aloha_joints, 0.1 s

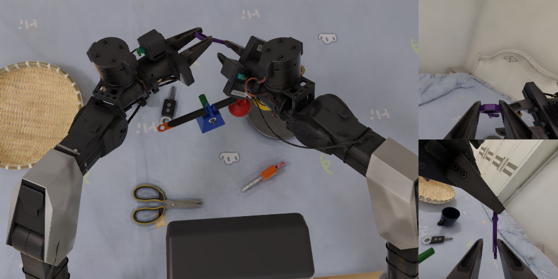R joints 37 113 -107 6 -10 -50, 506 -27 303, 75 46 -47, 66 -48 59, 23. L joints -26 114 -99 -21 -29 -7, 517 19 341, 56 -83 -10, -77 -56 31, 28. Camera 168 32 1002, 23 -2 -97, -8 -100 0
[-0.452, 1.992, -1.723, -0.364, -0.506, -0.115, 0.30, 0.652, 1.971, -1.867, 0.108, -0.170, -0.866, 0.24]

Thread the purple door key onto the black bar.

[-0.426, 1.976, -1.708, -0.321, -0.539, -0.076, 0.00, 0.662, 1.892, -1.788, 0.082, -0.183, -0.863, 0.24]
